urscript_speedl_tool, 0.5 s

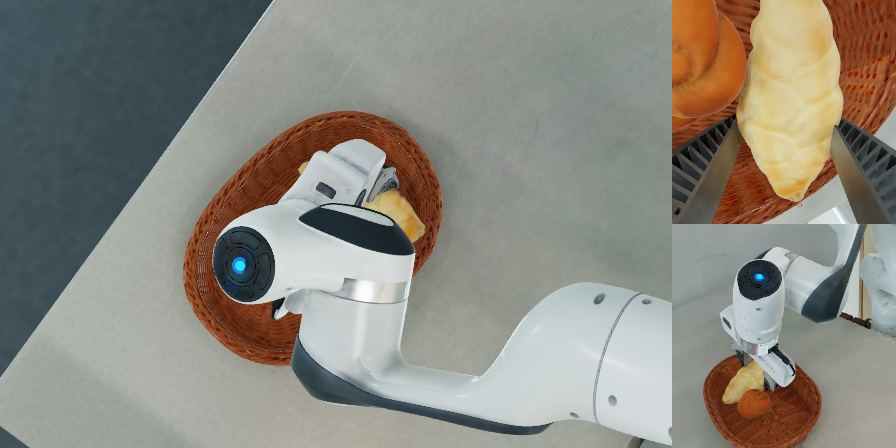R 44 1246 255, 35 89 31, 41 -44 80, 74. Camera 1285, 0 98 19, 100 0 0

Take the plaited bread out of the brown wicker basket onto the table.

speedl(in_tool([-0.035, 0.161, -0.088, 0.29, 0.21, 0.05]), a=5)
rq_move(49)
